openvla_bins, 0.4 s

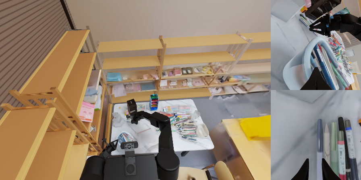R -34 357 1340, -40 57 72, 13 -74 66, 19. L -167 467 1105, 53 -39 76, 57 -50 -65, 0. Camera 1252, -3 -67 -74

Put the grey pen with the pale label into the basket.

127 134 128 128 128 128 49 128 128 128 128 128 128 0
